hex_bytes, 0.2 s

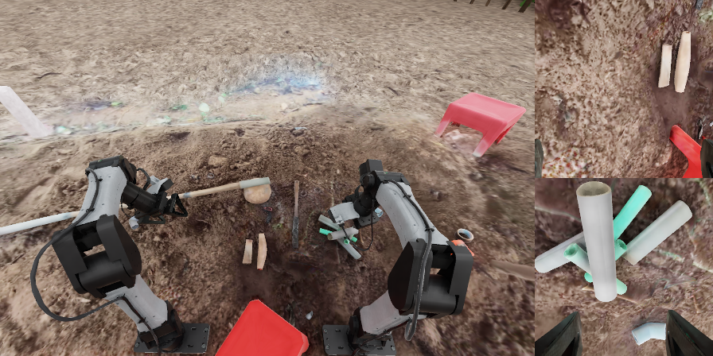R 298 667 412, -2 98 18, -31 -18 93, 54. L -292 634 392, 50 86 7, 87 -50 -3, 96. Camera 835, 1 75 66, 100 -2 0

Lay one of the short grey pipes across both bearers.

8068068808158168047548077F27F280B80F7F405D
